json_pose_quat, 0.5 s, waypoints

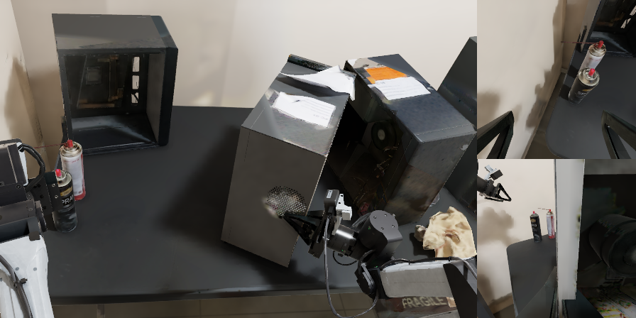R 264 -126 190, 50 87 2, 87 -50 -5, 3. L 261 407 265, 76 27 -59, 34 -94 0, 91. Camera -258 158 862, 71 -19 -68, -12 -98 15
{"right": {"position": [0.264, -0.126, 0.190], "rotation": [0.374, -0.615, -0.334, -0.608], "gripper": 0.003}, "left": {"position": [0.261, 0.407, 0.265], "rotation": [0.078, -0.879, -0.155, -0.444], "gripper": 0.091}}

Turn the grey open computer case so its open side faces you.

{"right": {"position": [0.269, -0.084, 0.190], "rotation": [0.318, -0.641, -0.275, -0.642], "gripper": 0.000}, "left": {"rotation": [0.078, -0.879, -0.155, -0.445], "gripper": 0.092}}
